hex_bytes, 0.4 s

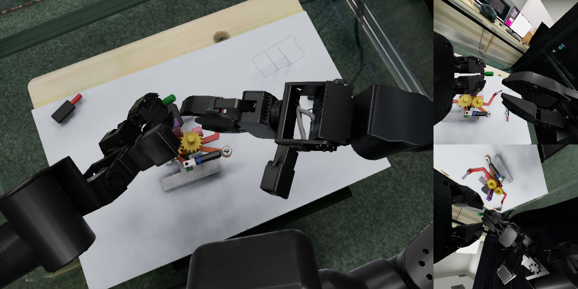R -35 713 260, -83 53 18, -52 -85 7, 38. L -103 766 297, 29 56 77, 60 53 -61, 5. Camera 1046, 1 96 28, 100 -1 0

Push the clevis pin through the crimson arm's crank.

6808737F79166775E689C800800800800800800FFF
